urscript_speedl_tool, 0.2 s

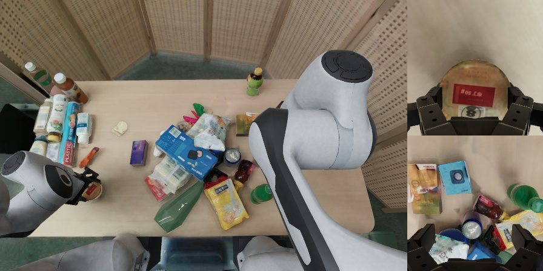R 203 586 217, 1 100 3, -1 3 -100, 85. L -444 867 111, 15 99 -8, -49 0 -87, 64. Camera 905, -1 93 36, 100 1 0

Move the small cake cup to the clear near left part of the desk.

speedl(in_tool([0.000, 0.000, 0.000, 0.00, 0.00, 0.00]), a=5) # right
rq_move(0) # right
speedl(in_tool([-0.006, 0.009, 0.032, 0.00, 0.00, 0.00]), a=5) # left
rq_move(183) # left
